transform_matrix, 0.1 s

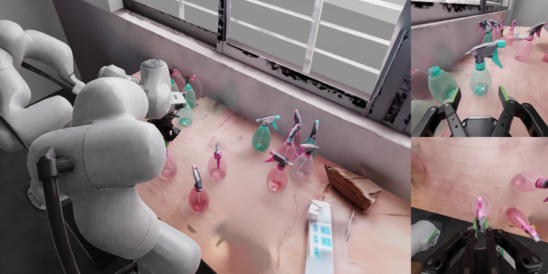R 308 14 208, 0 0 -100, 35 -94 0, 18. L 543 250 110, 47 -81 -34, -86 -51 0, 88. Camera -140 -617 1049, 50 47 -73, 69 -73 0
right matrix: 0.936 0.352 0.002 0.308 0.352 -0.936 0.005 0.014 0.003 -0.004 -1.000 0.208; gripper: 0.018
left matrix: 0.178 -0.863 0.473 0.543 -0.295 -0.505 -0.811 0.250 0.939 0.004 -0.345 0.110; gripper: 0.088

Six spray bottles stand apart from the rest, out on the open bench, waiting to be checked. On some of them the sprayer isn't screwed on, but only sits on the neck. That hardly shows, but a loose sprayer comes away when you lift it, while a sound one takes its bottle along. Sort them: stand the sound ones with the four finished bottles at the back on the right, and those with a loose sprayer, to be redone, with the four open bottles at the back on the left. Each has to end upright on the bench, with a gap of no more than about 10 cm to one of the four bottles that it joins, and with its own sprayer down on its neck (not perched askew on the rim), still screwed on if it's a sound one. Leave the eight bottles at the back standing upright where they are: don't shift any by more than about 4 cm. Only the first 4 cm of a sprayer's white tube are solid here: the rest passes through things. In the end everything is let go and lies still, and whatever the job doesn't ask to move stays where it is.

right matrix: 0.916 0.401 0.002 0.380 0.401 -0.916 0.004 0.011 0.003 -0.003 -1.000 0.218; gripper: 0.000
left matrix: 0.177 -0.863 0.473 0.543 -0.296 -0.505 -0.811 0.250 0.939 0.004 -0.345 0.110
